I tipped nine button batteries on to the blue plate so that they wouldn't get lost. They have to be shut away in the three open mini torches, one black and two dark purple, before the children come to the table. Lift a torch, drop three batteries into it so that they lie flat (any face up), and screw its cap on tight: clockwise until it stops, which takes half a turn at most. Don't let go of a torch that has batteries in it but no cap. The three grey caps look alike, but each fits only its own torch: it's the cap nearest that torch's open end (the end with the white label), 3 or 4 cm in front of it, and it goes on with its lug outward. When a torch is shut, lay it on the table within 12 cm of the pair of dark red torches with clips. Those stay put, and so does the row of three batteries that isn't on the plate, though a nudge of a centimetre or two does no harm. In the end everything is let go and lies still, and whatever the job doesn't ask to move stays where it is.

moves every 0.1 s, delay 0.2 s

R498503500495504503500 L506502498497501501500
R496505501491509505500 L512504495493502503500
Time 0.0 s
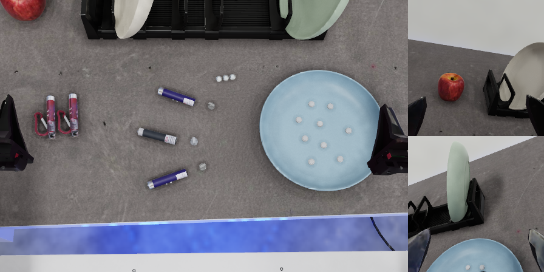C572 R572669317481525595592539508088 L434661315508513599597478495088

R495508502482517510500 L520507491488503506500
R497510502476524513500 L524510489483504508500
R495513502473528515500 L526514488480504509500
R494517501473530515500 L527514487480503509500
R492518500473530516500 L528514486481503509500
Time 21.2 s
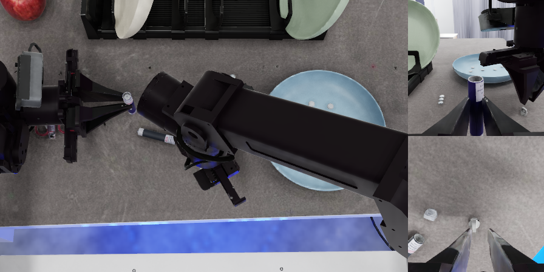C572 R505704305499600500550501414017 L479687324600500508508500400012

hold
hold
hold
hold
hold
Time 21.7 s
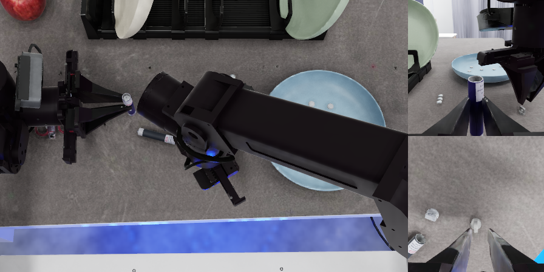C572 R505704305499600501551501414017 L479687324600500507507499400012

hold
R499503501500499500500
R498507503500498500500
R498509502
R499508501
R500504501
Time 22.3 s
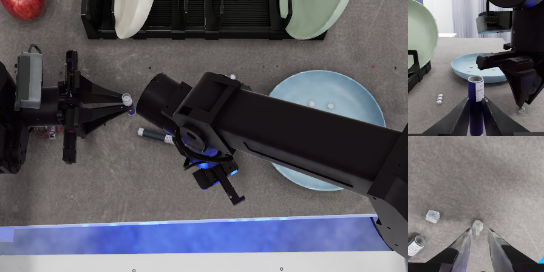C572 R505707306499600501552501415017 L478687324600500507507499400012

R500502501
hold
hold
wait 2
R500501500500500500483
R500500500500500500483
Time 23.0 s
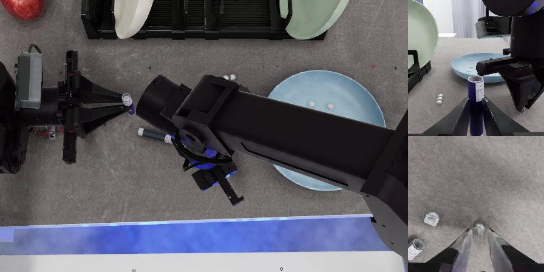C572 R505708306499600501553501415017 L478687324600500507507499400012

R500500500500500500494
hold
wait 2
R501492501500490500498
R502483501499480499498
R503469502500462499498
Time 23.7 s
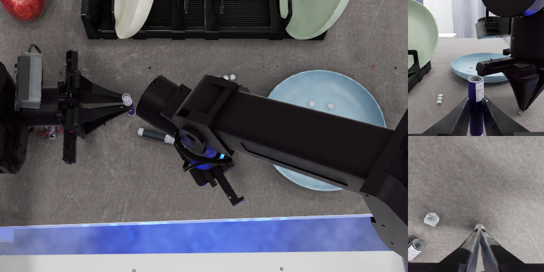C572 R505707306499600501556501417003 L478687324600500507507499400012

R504461502499448499498
R505457502499440499498
R506456501499438499498
R509456502499438499498 L518500499
R511457503500437499498 L535500498
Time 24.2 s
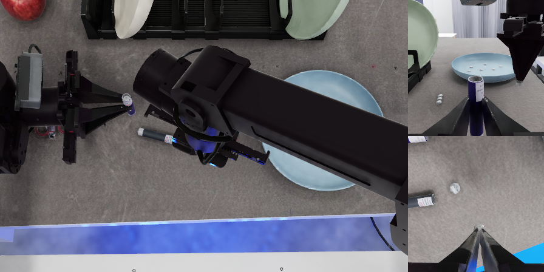C572 R506690308500600500597500478003 L478687324600500507507499400012

R520467510500437499498 L552499499
R527475517500437499498 L559499500
R532488522500437499498 L562500500
R532495523501437500498 L562501501
R527500519501437501498 L560502501499497500490
